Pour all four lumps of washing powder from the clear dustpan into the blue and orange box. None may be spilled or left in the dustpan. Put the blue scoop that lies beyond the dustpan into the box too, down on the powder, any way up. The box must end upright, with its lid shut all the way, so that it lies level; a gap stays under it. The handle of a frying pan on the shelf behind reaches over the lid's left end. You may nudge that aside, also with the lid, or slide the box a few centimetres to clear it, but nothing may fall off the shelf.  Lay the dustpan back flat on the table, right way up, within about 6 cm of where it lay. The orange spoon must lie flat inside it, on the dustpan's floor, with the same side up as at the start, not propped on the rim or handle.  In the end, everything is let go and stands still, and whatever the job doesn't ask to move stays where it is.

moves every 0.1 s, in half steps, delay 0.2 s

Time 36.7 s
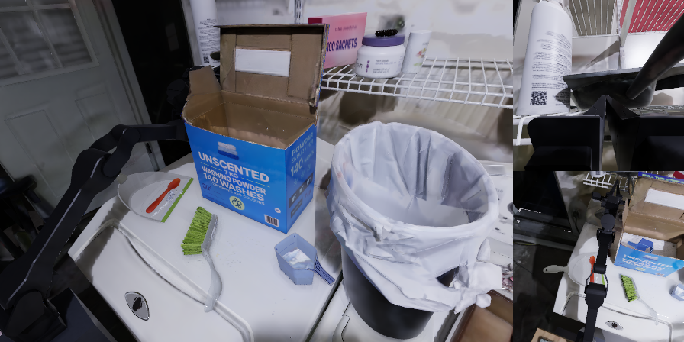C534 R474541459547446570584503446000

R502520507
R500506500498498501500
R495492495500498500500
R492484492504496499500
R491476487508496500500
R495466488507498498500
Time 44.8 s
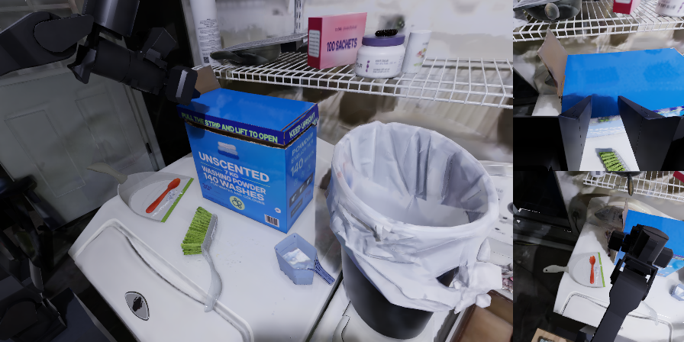C534 R463539384556555562574500433035

R472488464500500500506
R486494484500500500505
R495496495
hold
hold
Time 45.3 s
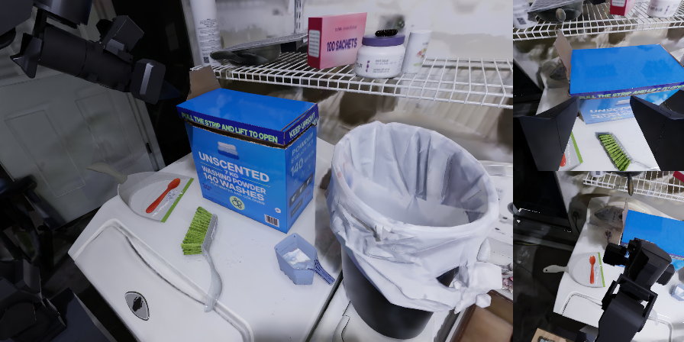C534 R455535374556555562574500433060

hold
hold
hold
hold
hold
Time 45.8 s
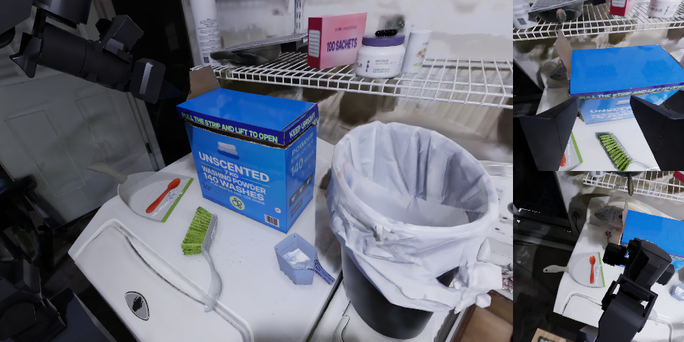C534 R455535374556555562574500433060

hold
hold
hold
hold
hold
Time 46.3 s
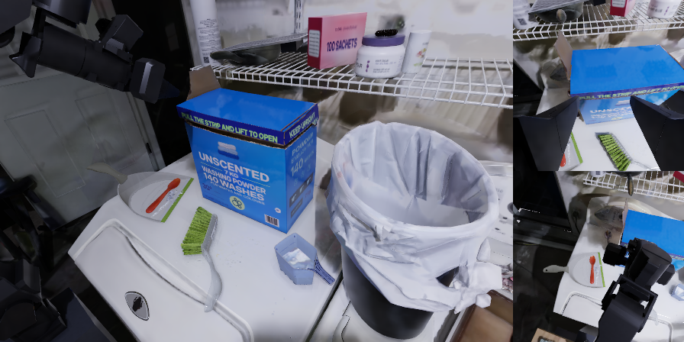C534 R455535374556555562574500433060

done
